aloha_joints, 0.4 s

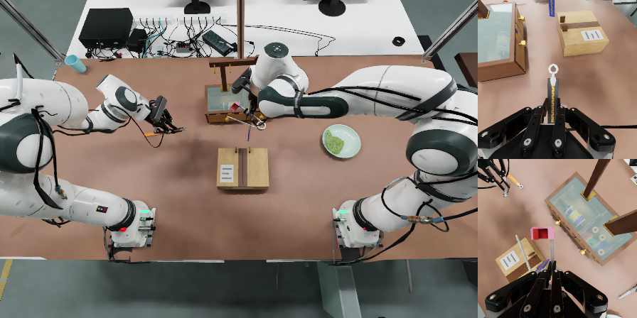R joints 23 12 26 -111 -1 131 -5, 415 -36 243, 6 17 -98, 81 -58 -5, 6. L joints -13 -1 0 -146 -45 135 123, 406 347 119, -11 -50 -86, -98 17 2, 23. Camera -110 8 1027, 37 1 -93, 0 -100 -1
[-0.219, -0.009, 0.008, -2.556, -0.787, 2.352, 2.148, 0.26, 0.408, 0.205, 0.448, -1.931, -0.011, 2.281, -0.086, 0.07]

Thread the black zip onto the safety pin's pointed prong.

[-0.231, 0.080, -0.015, -2.421, -1.033, 2.141, 2.315, 0.00, 0.408, 0.205, 0.448, -1.931, -0.011, 2.281, -0.086, 0.00]
